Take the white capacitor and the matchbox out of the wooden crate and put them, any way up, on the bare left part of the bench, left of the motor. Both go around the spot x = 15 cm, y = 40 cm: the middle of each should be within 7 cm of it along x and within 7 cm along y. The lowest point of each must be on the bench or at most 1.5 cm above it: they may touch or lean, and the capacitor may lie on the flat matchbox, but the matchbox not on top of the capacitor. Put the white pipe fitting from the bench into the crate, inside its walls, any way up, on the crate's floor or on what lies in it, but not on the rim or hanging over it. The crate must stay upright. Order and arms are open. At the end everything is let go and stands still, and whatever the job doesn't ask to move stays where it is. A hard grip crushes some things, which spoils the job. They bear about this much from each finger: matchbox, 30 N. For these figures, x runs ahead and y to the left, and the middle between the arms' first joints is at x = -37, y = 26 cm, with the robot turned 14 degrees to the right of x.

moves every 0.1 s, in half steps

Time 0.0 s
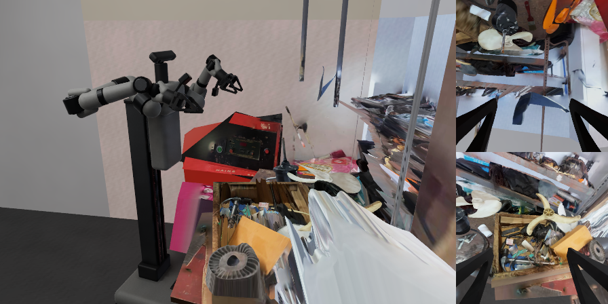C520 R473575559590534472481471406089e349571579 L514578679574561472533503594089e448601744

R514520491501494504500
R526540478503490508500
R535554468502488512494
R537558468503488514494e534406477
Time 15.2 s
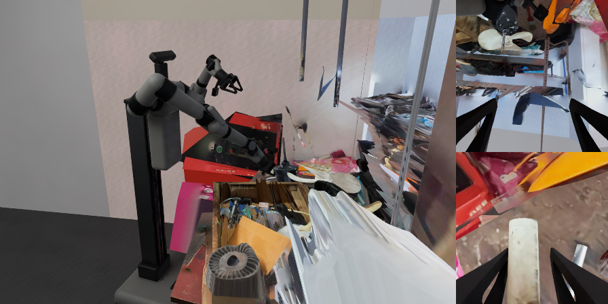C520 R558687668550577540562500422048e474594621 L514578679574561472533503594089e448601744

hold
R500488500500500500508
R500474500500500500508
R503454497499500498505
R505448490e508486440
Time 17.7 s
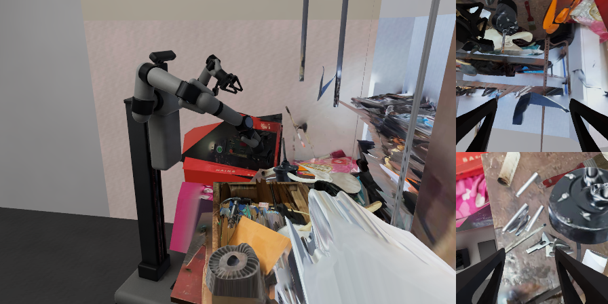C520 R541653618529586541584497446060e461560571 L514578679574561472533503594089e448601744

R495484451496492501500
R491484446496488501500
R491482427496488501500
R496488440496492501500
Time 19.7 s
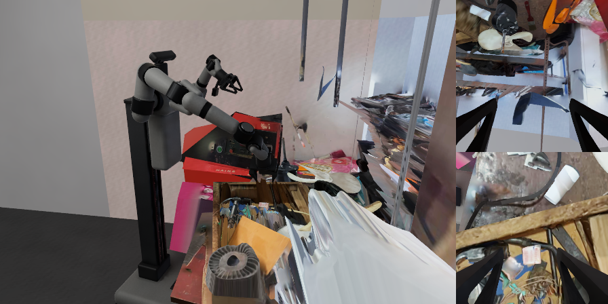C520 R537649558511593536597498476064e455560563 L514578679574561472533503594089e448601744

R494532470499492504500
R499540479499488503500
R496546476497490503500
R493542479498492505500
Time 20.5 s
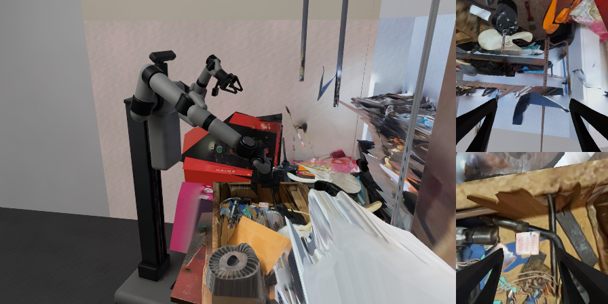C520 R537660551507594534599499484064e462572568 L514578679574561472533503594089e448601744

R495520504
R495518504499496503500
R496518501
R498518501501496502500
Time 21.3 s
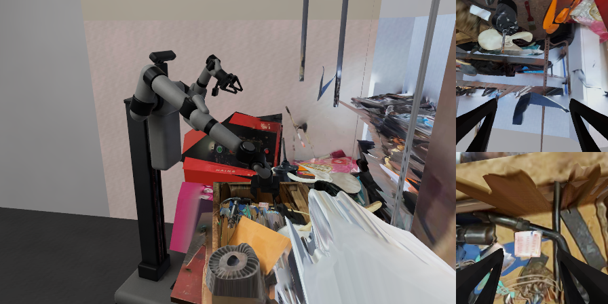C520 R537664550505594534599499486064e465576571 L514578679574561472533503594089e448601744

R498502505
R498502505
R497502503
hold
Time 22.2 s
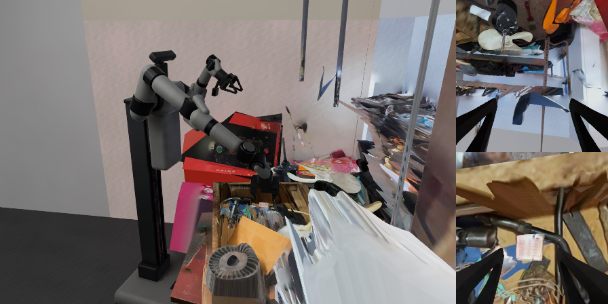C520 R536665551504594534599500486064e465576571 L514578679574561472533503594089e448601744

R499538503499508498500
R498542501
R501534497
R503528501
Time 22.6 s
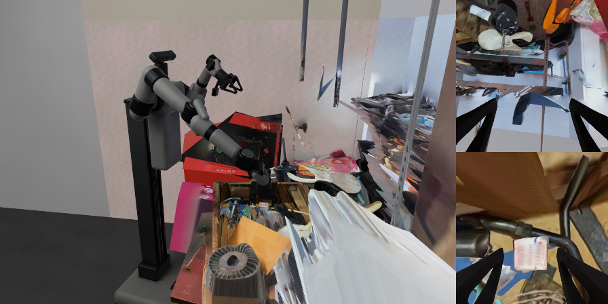C520 R536672551506594534599500483064e466580572 L514578679574561472533503594089e448601744

R500518500498500501495
R501508502500500500495
R500502494498502501492
R498502494498502501492
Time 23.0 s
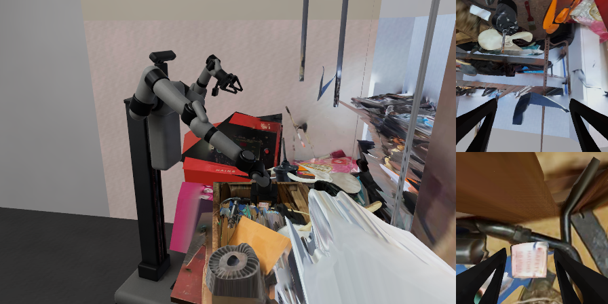C520 R536673552506594534599500483055e466581571 L514578679574561472533503594089e448601744

R499502496498500501492
R501502497499500498492
R499502498500500500492
R500502500500500500492
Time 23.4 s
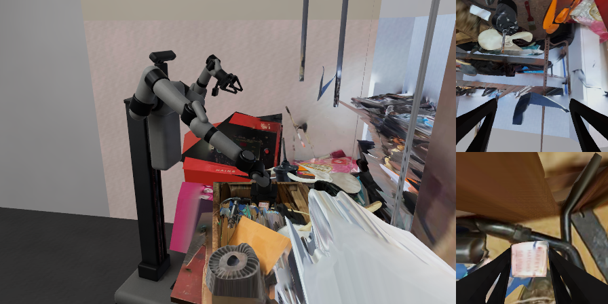C520 R536673552506594534599500484043e466581571 L514578679574561472533503594089e448601744

R500502500500500500492
R500502500500500500492
R500502500500500500492
R500502500500500500495
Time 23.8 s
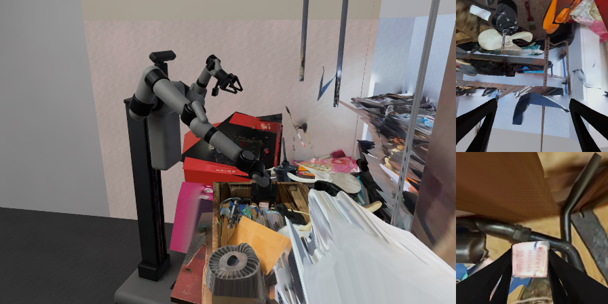C520 R536673552506594534599500484039e466581571 L514578679574561472533503594089e448601744

R498502501500500500495
R497490499500502500506
R500476500
R503460497e485472486
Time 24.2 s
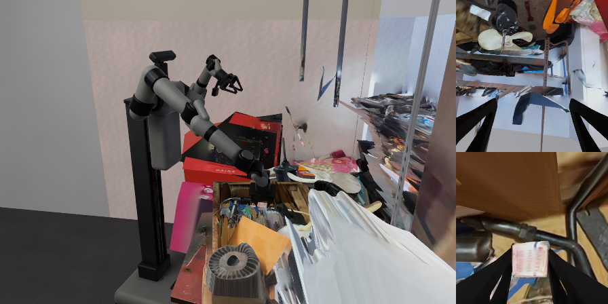C520 R534672552504594534598502483039e465579572 L514578679574561472533503594089e448601744

R510448499e474462469
R513422493
R509408484
R508404487
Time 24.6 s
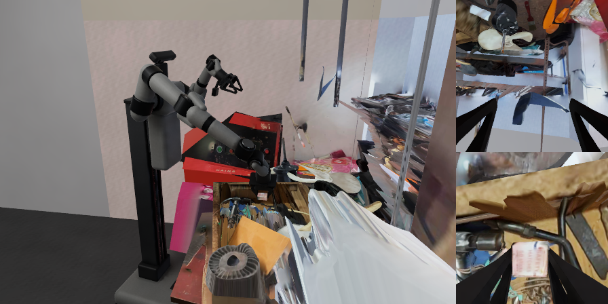C520 R535660553505594535599501483039e460571566 L514578679574561472533503594089e448601744

R510408492
R503444497
R502476495
R499494498
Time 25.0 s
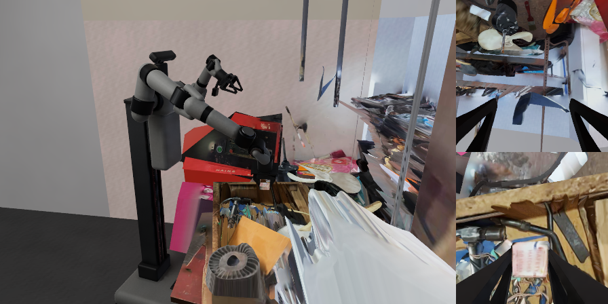C520 R536650552507594534598499483039e457564564 L514578679574561472533503594089e448601744

hold
hold
R501492525501504502500
R504484552501510502500
R512478570499512498500
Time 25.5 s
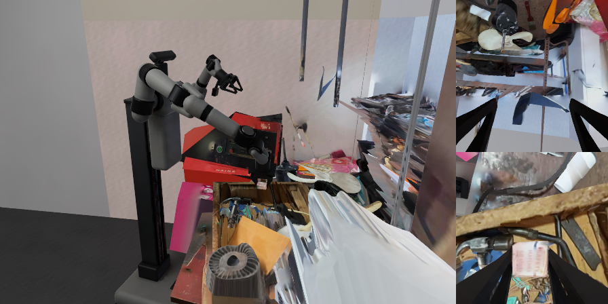C520 R534651559505594534597503478039e456562564 L514578679574561472533503594089e448601744

R519472570498514494500
R517476570498514494500
R510484541497510497500
R511488543497508497500
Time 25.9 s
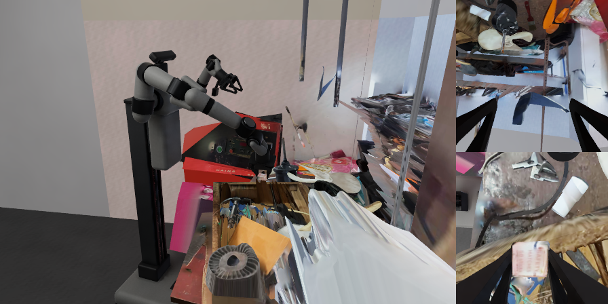C520 R536649571508594533595502470039e455556565 L514578679574561472533503594089e448601744

R511494555497512497500
R511496577499512498500
R513494561501508497500
R513496555499508498500
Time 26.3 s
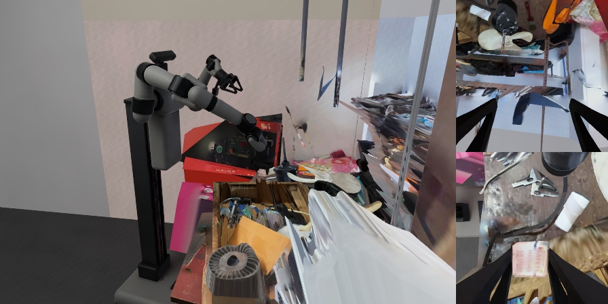C520 R537650583510594532592503462039e456554568 L514578679574561472533503594089e448601744

R512502557497514499500
R512504574499514496500
R510500564501506496500
R512502557501508497500
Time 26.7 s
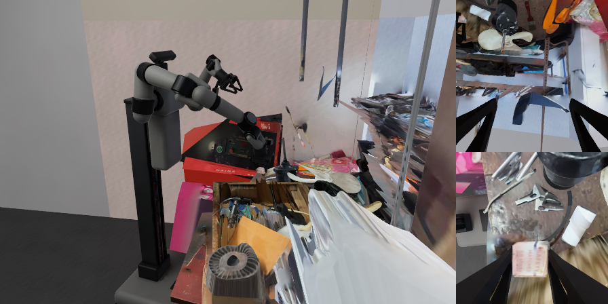C520 R538651594513594530589503454039e459555571 L514578679574561472533503594089e448601744

R513508559499514498500
R511514573499514498500
R505514568502506499500
R507514561500508500500
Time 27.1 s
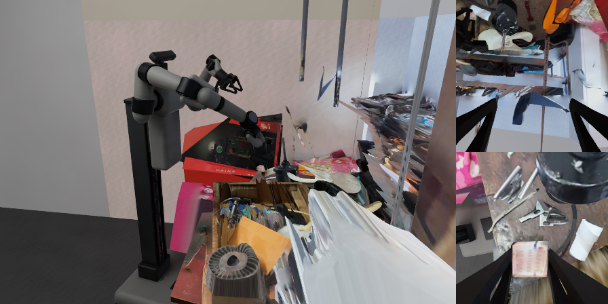C520 R539654606515595529585503447039e463557574 L514578679574561472533503594089e448601744

R511516560497514499500
R510520575499514498500
R506514559502508499500
R509514548500510500500
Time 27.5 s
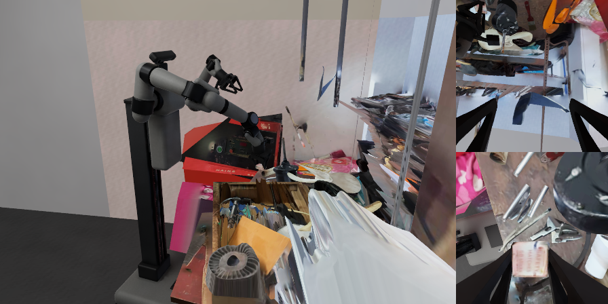C520 R539658619516595528581503441039e467562579 L514578679574561472533503594089e448601744

R514516550497516499500
R512522568499516498500
R505516562502508499500
R506516553500510500500
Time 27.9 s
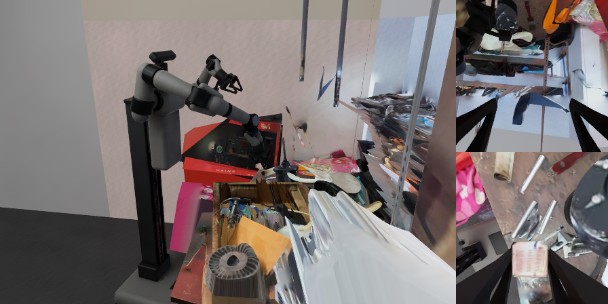C520 R540661630518595526575503434039e471567585 L514578679574561472533503594089e448601744

R513518553497516499500
R510524569499516498500
R503516561502508499500
R504520554500510500500
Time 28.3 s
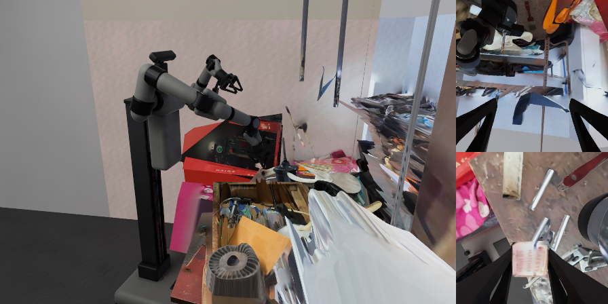C520 R541665641521595524569503428039e474574593 L514578679574561472533503594089e448601744

R511526549497514499500
R508534565500514500500
R500522559503508501500
R503532544
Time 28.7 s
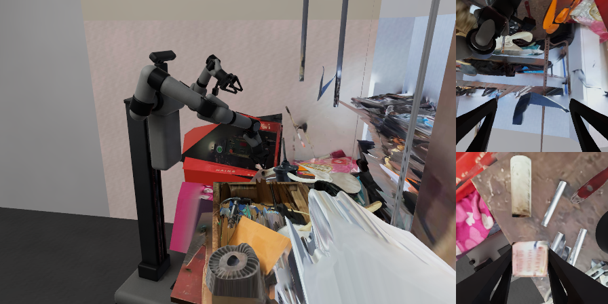C520 R542671652522595522564504423039e476580602 L514578679574561472533503594089e448601744

R506546528
R504552524
R501536525
R502526523
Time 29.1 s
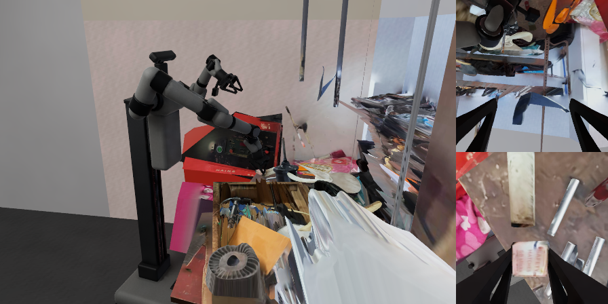C520 R543680655522595521563503422039e476585609 L514578679574561472533503594089e448601744

R503526509
R502528499
R504522499
R503512503
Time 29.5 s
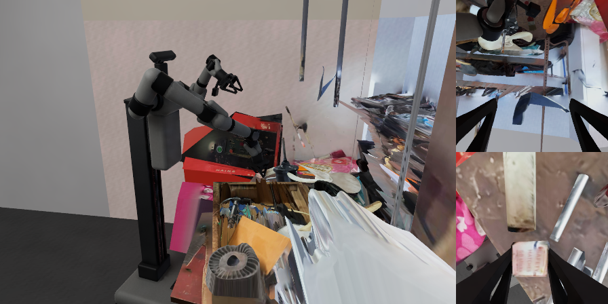C520 R543685655522595521563503422039e476588612 L514578679574561472533503594089e448601744

R504510505
R503512503
R504514501
R503514501
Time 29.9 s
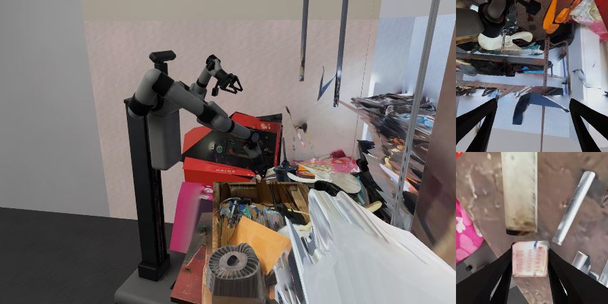C520 R543687655522595521563503422039e475589614 L514578679574561472533503594089e448601744

R503510503
R503504503501500497516
R504502501501500497516
R504500499499500498510
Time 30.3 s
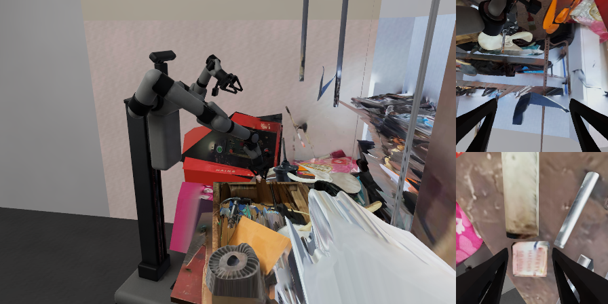C520 R543688656522595522563503422053e475589614 L514578679574561472533503594089e448601744

hold
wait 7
R502488495
R502474493
R500456489500500500505
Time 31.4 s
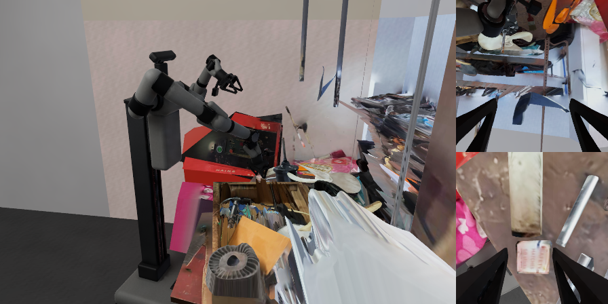C520 R542685657522595523563504423055e475588611 L514578679574561472533503594089e448601744

R501446485497500499505
R496432484498504494500
R491420486499508492500
R475412465502514489500
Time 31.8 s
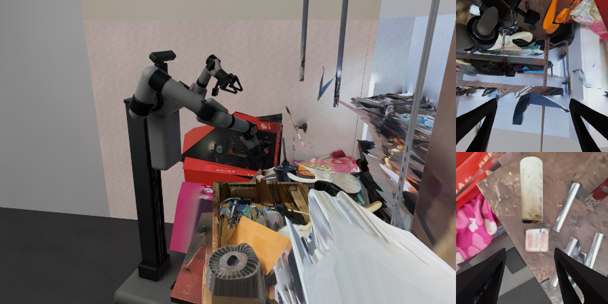C520 R539672656526594523561503421058e475581600 L514578679574561472533503594089e448601744

R465408438502516487500
R458418411501518485500e469348437
R463418396498518482500e457332462
R464410405500518481500
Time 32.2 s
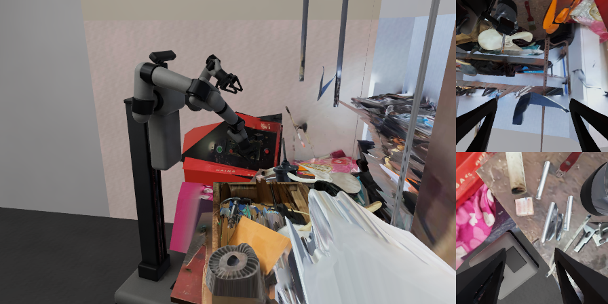C520 R528658641536590522552500414058e468558586 L514578679574561472533503594089e448601744

R461412414502516482500
R451422411502516482500
R452424407502518482500
R451420411503518484500e408414469
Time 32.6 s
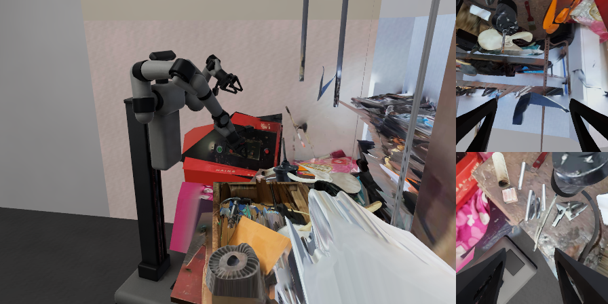C520 R517644624548585520542498409058e453539578 L514578679574561472533503594089e448601744

R452420413503518484500e399422472
R451420418505516483500
R451422422505516483500
R448422419505516483500
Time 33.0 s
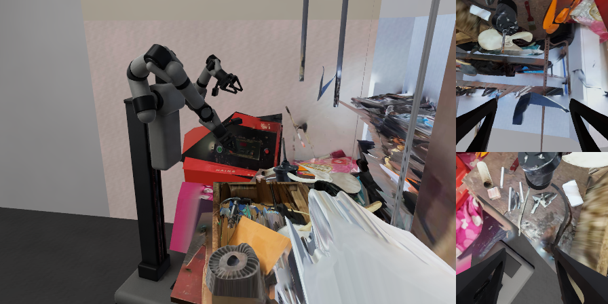C520 R505630607558580516530497405058e431527572 L514578679574561472533503594089e448601744

R449420423506516481500
R451420422506516481500
R449420423504514482500
R448420421505514483500
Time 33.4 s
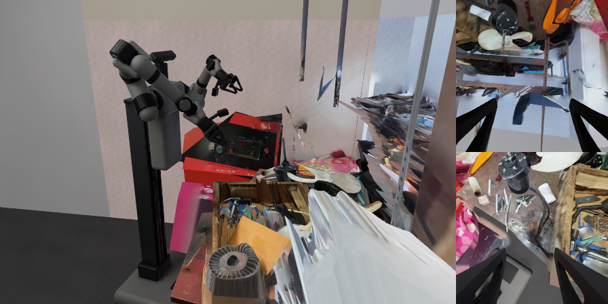C520 R494616590567573511519497402058e400526569 L514578679574561472533503594089e448601744

R447420423505516483500e318560495
R448420425504516482500e322592502
R445422424508516480500
R452428430507514483500
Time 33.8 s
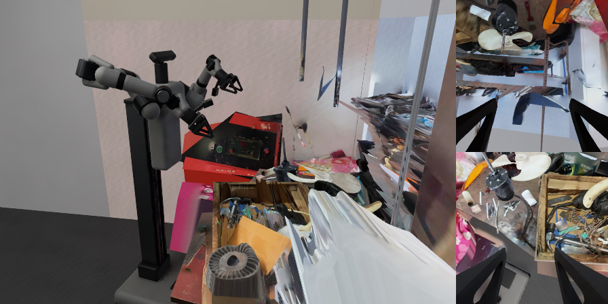C520 R482603575575566506508499400058e369540571 L514578679574561472533503594089e448601744

R458434436505512483500
R480458461500506489500
R496478484500504494500
R501494502
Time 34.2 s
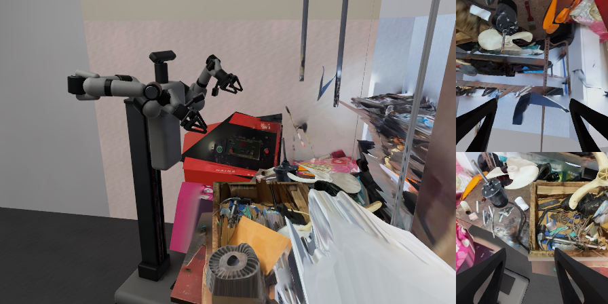C520 R478597568579562503504500400058e358553573 L514578679574561472533503594089e448601744

R501494502
R502494499
R502494499
R501496502
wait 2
Le500500500
L504498501496498501500e502502499
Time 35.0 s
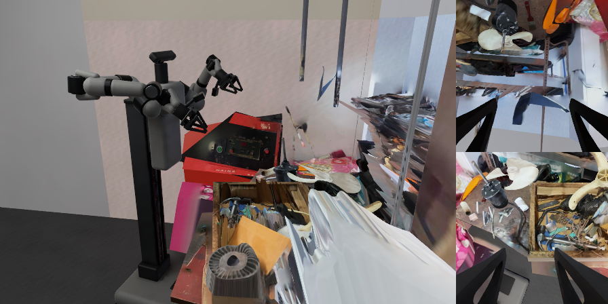C520 R478596568579562503504500400058e358553574 L514578679574561472533503594089e448601744

L509496501492498503500e506502498
L516492503489496504500e508504499
L521488505487496505500e512504498
L525484506482494504500e514506497
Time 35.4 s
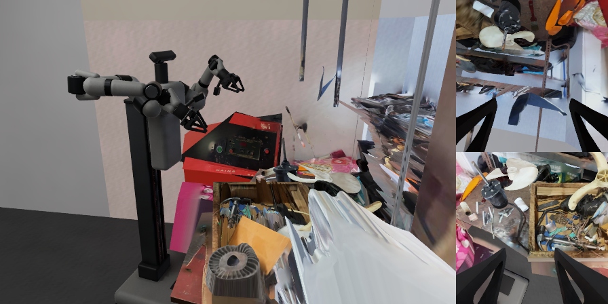C520 R478596568579561503504500400058e358553574 L517577680572562469531511595089e450601744

L530482506479494506500e516508496
L532482506476494509500e520508495
L536480506474494509500e523508494
L540478505474492509500e525508493
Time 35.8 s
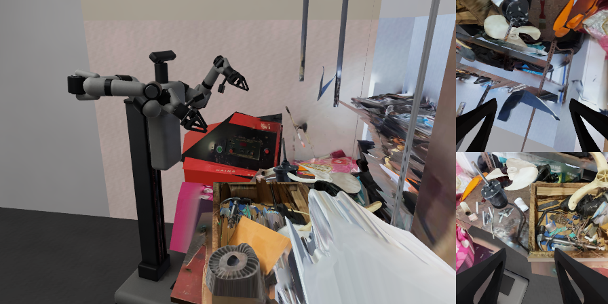C520 R478596568579561503504500400058e358553574 L524575681569562462525528593089e453603743

L543478502470492511500e529508492
L546480498469494513500e530510489
L550480497467494514500e534510488
L553478494467494514500e538508487
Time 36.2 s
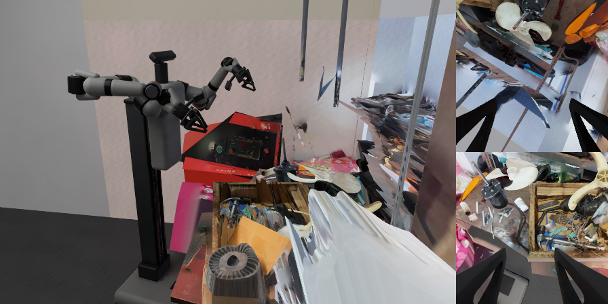C520 R478596568579561503504500400058e358553574 L534573680564560452516550585089e460605741

L554480489467496516500e539506484
L556484484468496518500e543504483
L557484475468496518500e544504480
L556486467469498520500e545500477
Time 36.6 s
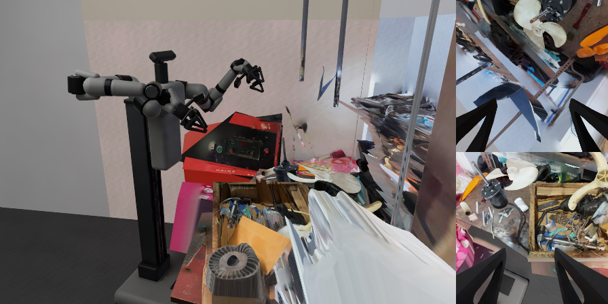C520 R478596568579561503504500400058e358553574 L545572675556558441505569572089e468606737

L555488459469500522500e546498475
L552490450472502523500e547494472
L548492438476502523500e549492470
L546494428478502523500e550488467
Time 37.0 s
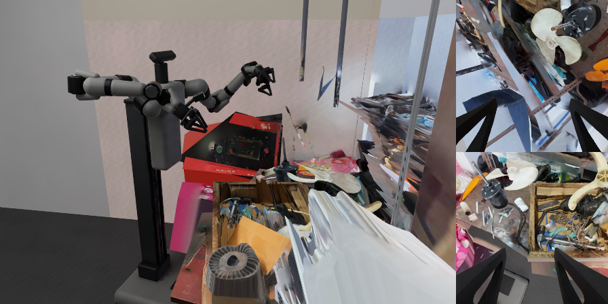C520 R478596568579561503504500400058e358553574 L555573664545556430492580559089e478604731

L541498418481504524500e549484465
L532500410485506522500e549480464
L524502402491506522500e548476462
L515506393495506521500e547472458
